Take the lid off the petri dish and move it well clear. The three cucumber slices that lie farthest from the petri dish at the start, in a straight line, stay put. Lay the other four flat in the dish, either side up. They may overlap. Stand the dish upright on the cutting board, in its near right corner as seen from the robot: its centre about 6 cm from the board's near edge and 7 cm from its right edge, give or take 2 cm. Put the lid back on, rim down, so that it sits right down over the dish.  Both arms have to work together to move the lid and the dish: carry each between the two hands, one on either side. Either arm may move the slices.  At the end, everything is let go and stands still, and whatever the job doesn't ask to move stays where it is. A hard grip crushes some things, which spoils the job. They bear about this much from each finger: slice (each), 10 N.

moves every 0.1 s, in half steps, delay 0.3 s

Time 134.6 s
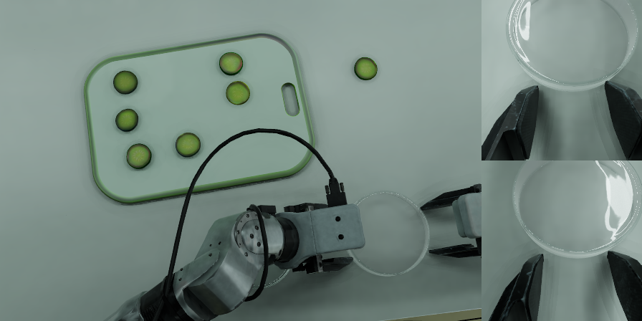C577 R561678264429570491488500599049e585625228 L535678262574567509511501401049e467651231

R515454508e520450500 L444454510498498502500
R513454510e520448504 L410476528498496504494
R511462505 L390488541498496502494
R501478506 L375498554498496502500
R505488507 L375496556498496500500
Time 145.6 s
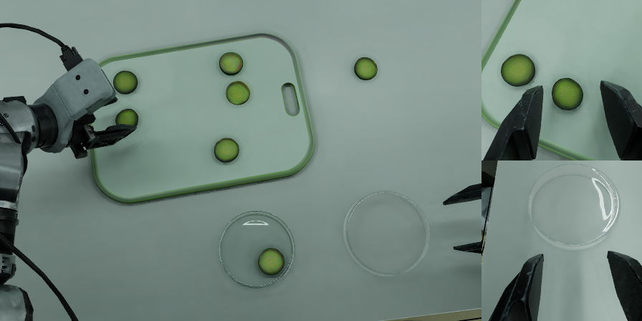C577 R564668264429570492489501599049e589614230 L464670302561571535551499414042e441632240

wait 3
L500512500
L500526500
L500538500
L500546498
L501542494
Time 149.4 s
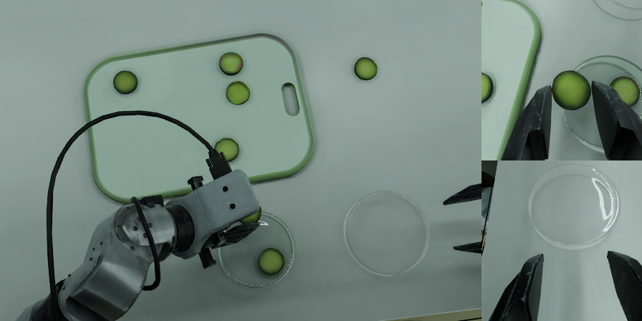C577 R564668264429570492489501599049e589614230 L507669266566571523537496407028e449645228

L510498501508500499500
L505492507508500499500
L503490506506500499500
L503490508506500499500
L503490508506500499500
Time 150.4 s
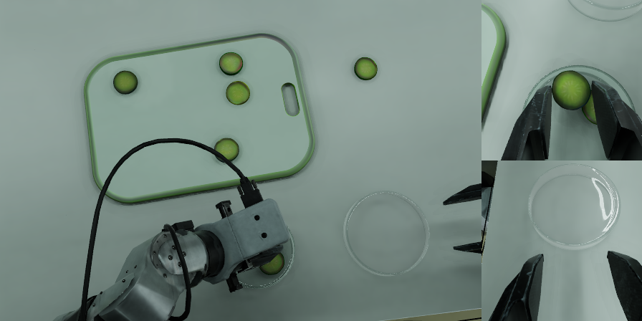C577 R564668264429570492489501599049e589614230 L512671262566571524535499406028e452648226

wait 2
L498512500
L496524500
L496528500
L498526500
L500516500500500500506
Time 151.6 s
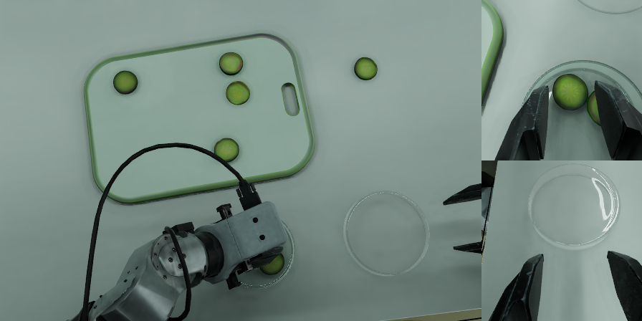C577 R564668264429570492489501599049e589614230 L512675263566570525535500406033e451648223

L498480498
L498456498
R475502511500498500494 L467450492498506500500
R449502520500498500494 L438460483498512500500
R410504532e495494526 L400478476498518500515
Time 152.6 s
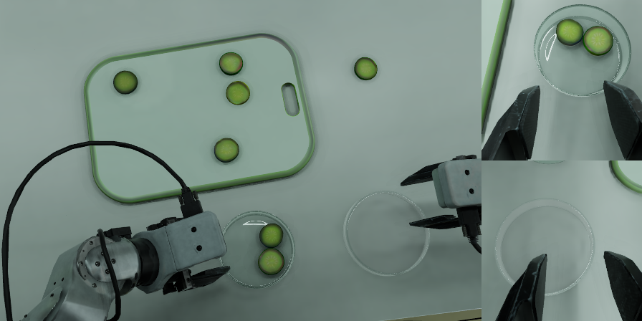C577 R545668273428569492487499599043e586616237 L490670257567573515525497403048e437637214

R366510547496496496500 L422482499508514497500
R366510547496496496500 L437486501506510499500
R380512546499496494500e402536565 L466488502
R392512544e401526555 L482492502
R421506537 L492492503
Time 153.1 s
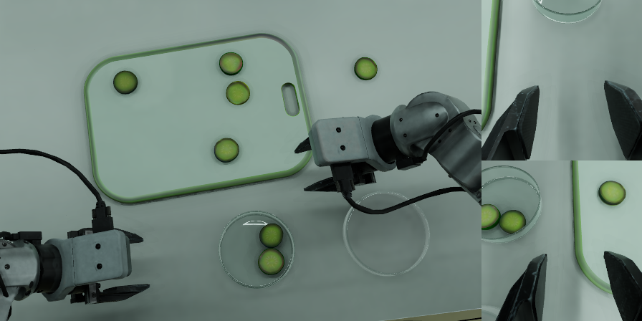C577 R513668284429569487482500598043e573625251 L471668254570571507511500401048e431627205

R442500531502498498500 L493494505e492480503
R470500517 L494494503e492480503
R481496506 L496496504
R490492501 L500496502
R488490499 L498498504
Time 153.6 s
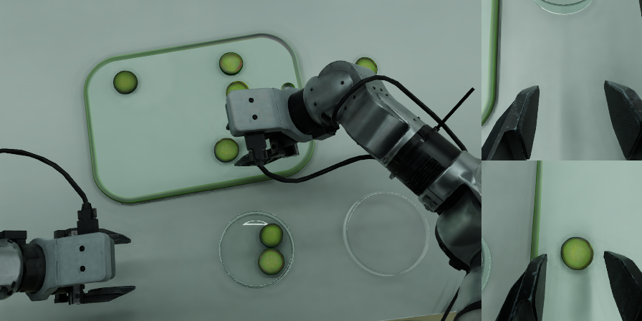C577 R497671291430570486482502598043e558628261 L469667253570571506509500400048e431626205

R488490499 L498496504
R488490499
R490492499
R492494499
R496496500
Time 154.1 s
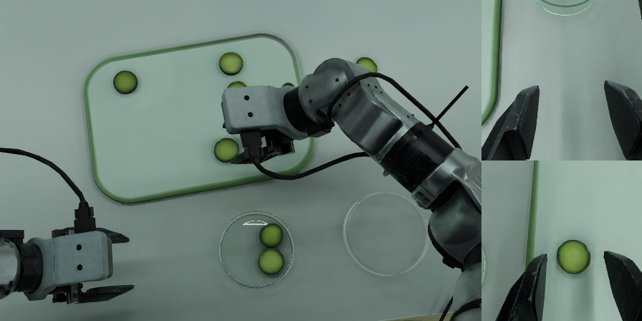C577 R497671291430570486482501598043e556628261 L469666254570571507510500400048e430625205

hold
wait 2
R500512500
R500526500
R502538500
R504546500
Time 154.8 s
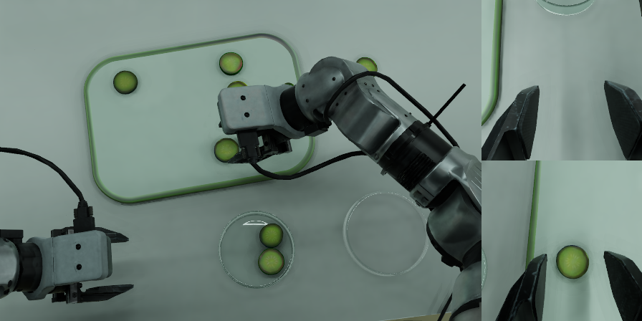C577 R496670291430570486480500598043e556628261 L468666254570571507510500401048e430624205

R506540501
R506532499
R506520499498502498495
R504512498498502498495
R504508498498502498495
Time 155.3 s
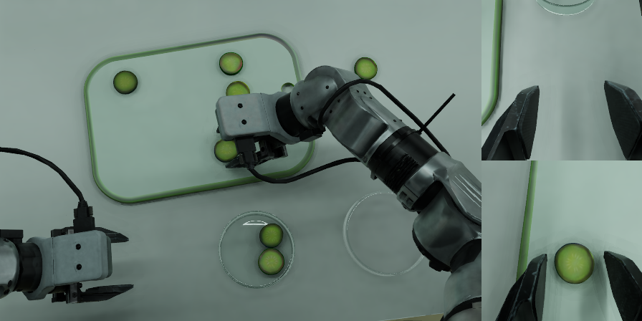C577 R495677291430570486480500598043e553630261 L468666254570571507510500401048e430624205

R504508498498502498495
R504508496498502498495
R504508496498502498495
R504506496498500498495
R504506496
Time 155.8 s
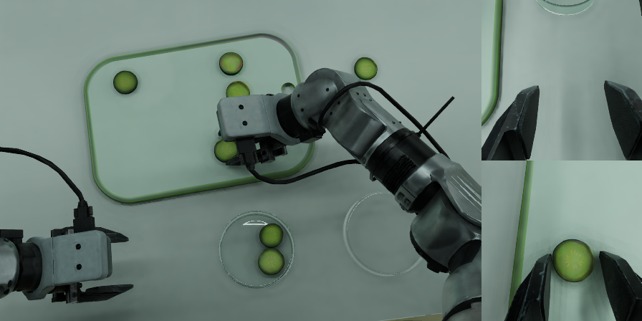C577 R495677291430570486480499598034e553631261 L468666254570571507510500401048e430624205

R504506498
R504506498
R504506498
R502488498
R502472498
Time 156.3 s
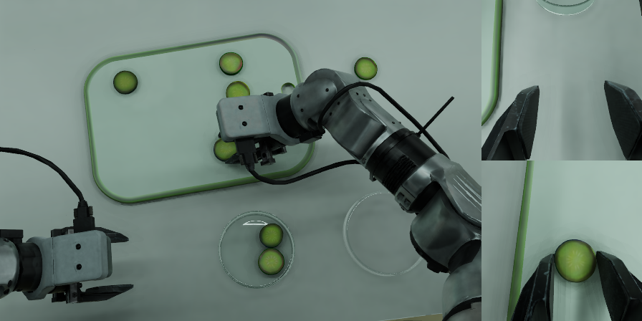C577 R495677291430570486480499598031e553630261 L468666254570571507510500401048e430624205

R504450486500498500500
R497432475502494504500
R494440435503480508500
R495458403503472508500
R501474375503464508500
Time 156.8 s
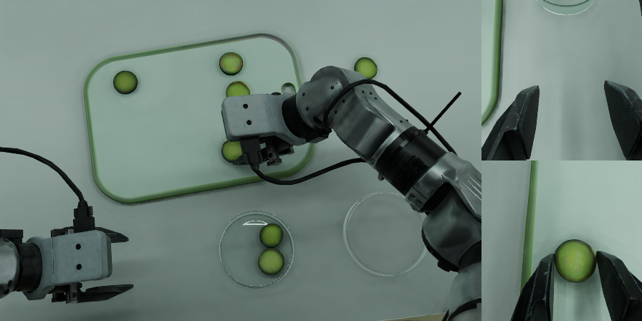C577 R498674289433573485480502598031e557630259 L468666254570571507510500401048e430624205

R500476365503460508500
R500488377503464508500e531518459
R501502393505468507500e521522460
R498508429507476507500
R497506453507482505500
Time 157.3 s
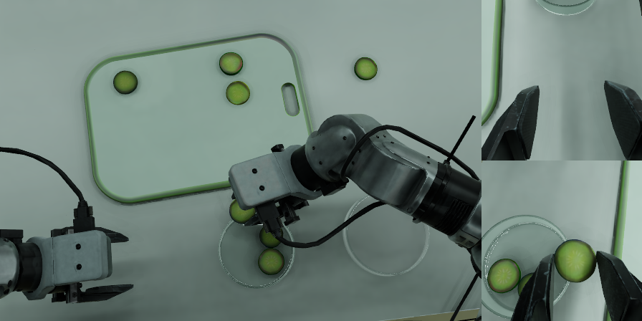C577 R501670264437571468459504591031e567630254 L468666254570571507510500401048e430624205

R495500475505488505500
R493494489504494504500
R492492499503498506500
R494492501503498506500
R494492501503498506500
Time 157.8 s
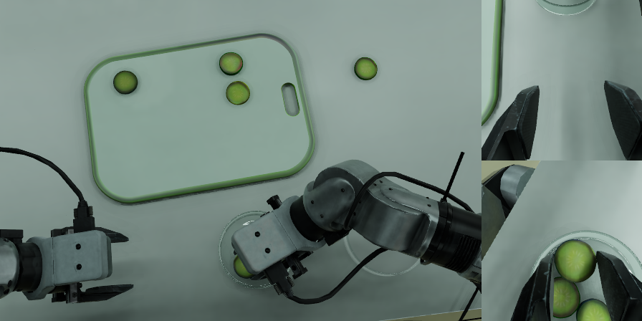C577 R502673253441571462449503586031e569633249 L468666254570571507510500401048e430624205

R494492501504498504500
R496492504
R496494502
R498496502
hold
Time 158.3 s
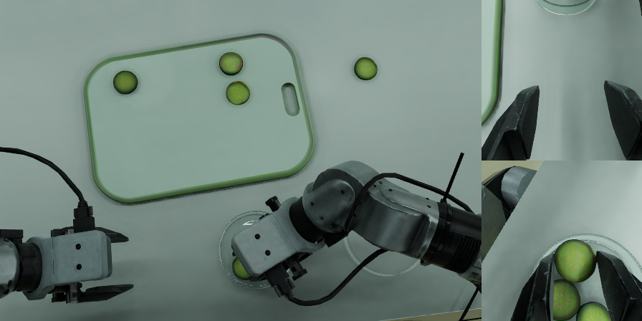C577 R501672252440570462448502585031e569633249 L468666254570571507510500401048e430624205

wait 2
R500508500
R500516500
R500526500
R500534496
R500530496
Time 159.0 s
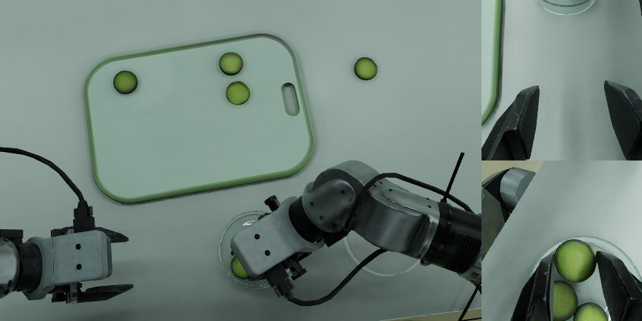C577 R501673253439570463448500586031e569633249 L468666254570571507510500401048e430624205

R500524496
R500514496498500500506
R500508496498500500506
R501506494
R501504494
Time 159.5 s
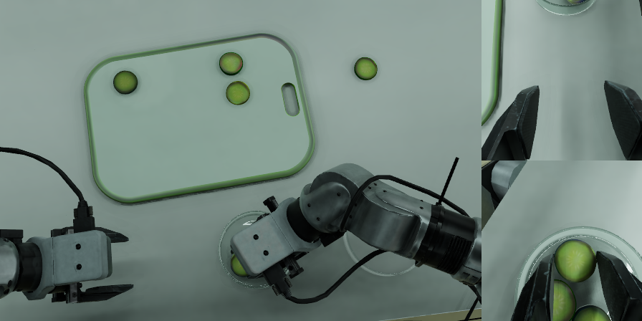C577 R501677254439571464448500586033e568634248 L468666254570571507510500401048e430624205

R501504494
R501504494
R500478496
R500450498
R498444532500514502500
R496452564500528502500
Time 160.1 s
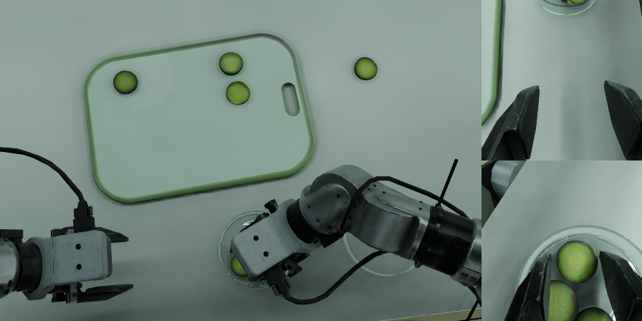C577 R501678253440571463448500586036e568634248 L468666254570571507510500401048e430624205

R496474604500544500506
R499488631500556500506
R499496645500562500500
R500498649498564500500
R500496651500564500500e452506529
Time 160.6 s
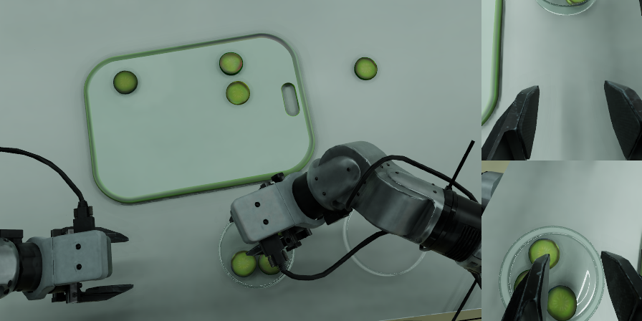C577 R500670267433571477467500594041e567632251 L468666254570571507510500401048e430624205

R504498652500564500500e444502530
R508498640502560498500
R513498630500554498500
R511498598500542498500
R509498574500532498500
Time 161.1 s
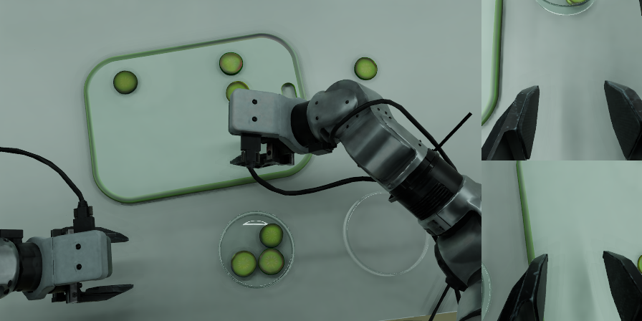C577 R498670300429570510515501599042e557633257 L468666254570571507510500401048e430624205

R507496541502516498500
R501494522502506500500
R501492512
R497490508
R497488508
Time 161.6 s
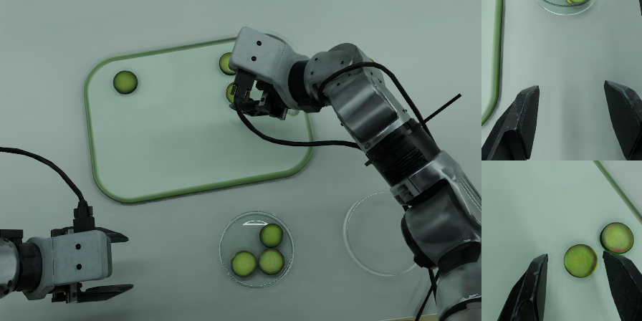C577 R500671310433571521532503595042e551631261 L468666254570571507510500401048e430624205

R495486507
R497490506
R498494504
hold
hold
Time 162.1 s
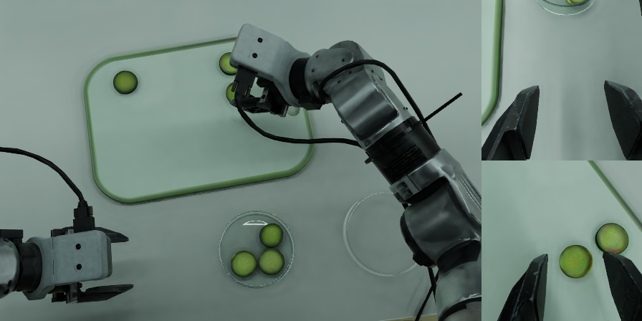C577 R500670311433571522532501595042e551630261 L468666254570571507510500401048e430624205

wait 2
R500512500
R502526500
R504540500
R506548499
R506544497
R506536497
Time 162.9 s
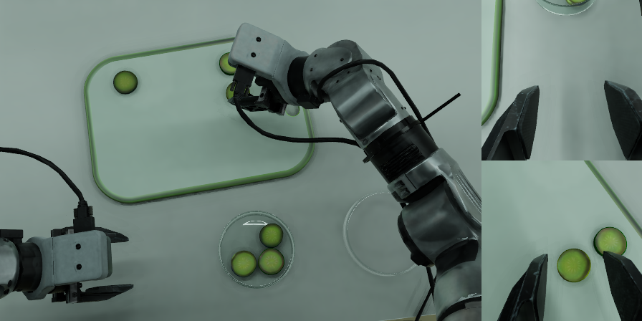C577 R499672312432570522532500595042e550631261 L468666254570571507510500401048e430624205

R504524496498502498495
R503514494498500498495
R503508494498500498495
R503508494498500498495
R503508494498500498495
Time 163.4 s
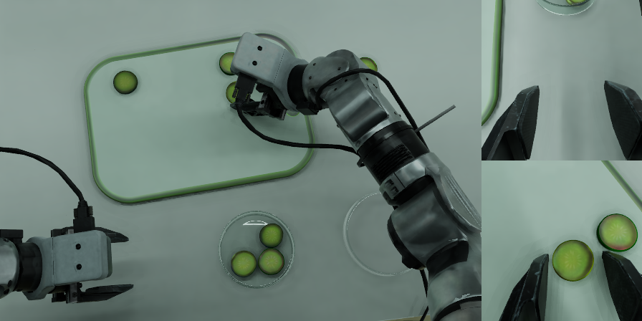C577 R500677312432570523532500595038e548631261 L468666254570571507510500401048e430624205

R505510495498500498495
R502508496498500500495
R502508496
R502506496
R502506496
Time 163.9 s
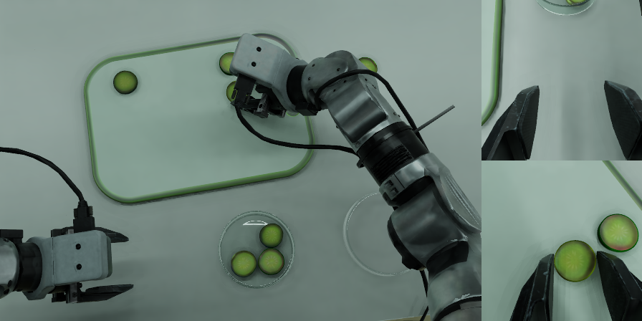C577 R500677312432570523532500595031e548631261 L468666254570571507510500401048e430624205

R502490496
R502476496
R502454486
R494432479502496502500
R489442440504492504500
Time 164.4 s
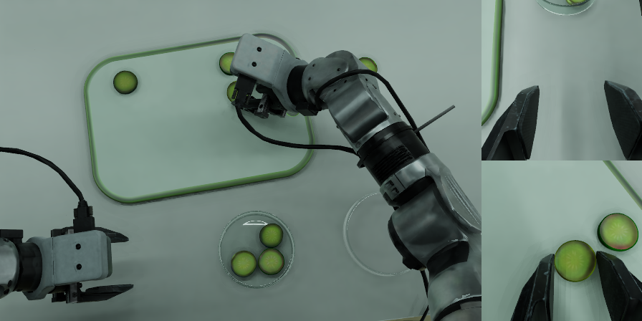C577 R501677312434572522533501594031e550632260 L468666254570571507510500401048e430624205

R489460408504488504500
R488474380504486504500
R485472373505484505500
R486476365505482505500
R488478366507482505500
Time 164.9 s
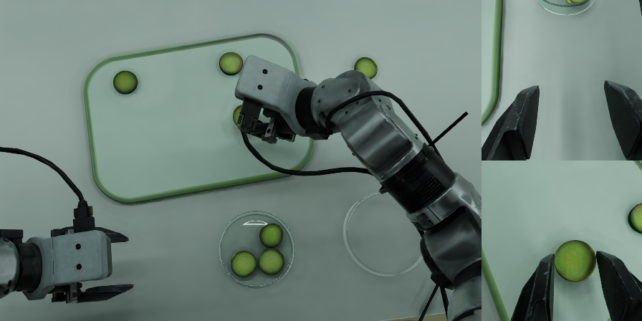C577 R502671297434573518529502596031e558636253 L468666254570571507510500401048e430624205

R490490382507484505500e522526432
R490502398505486505500e516522433
R494510433506492503500
R493508453506492503500
R495502477506496503500
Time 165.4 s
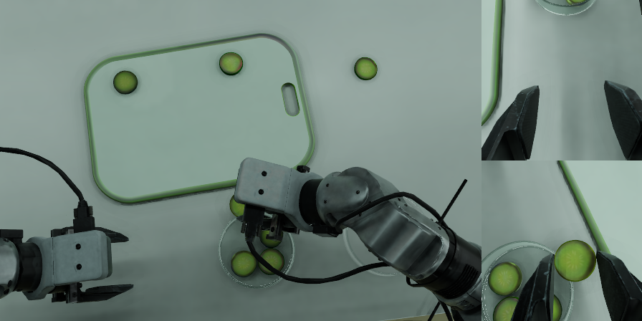C577 R501671267431572510518503598031e566641239 L468666254570571507510500401048e430624205

R493496489505498505500
R494494497
R494494499
R496494500
R496496500
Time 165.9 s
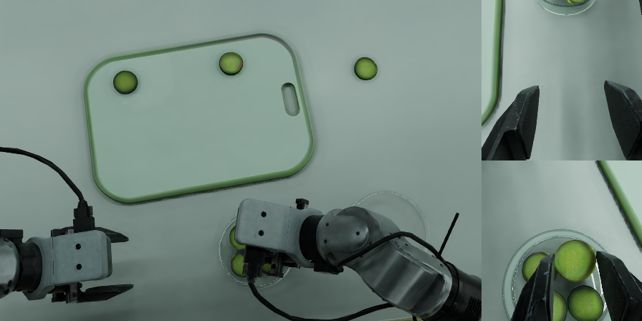C577 R500673262431571510516501599031e567643234 L468666254570571507510500401048e430624205

R496496500
hold
hold
hold
hold
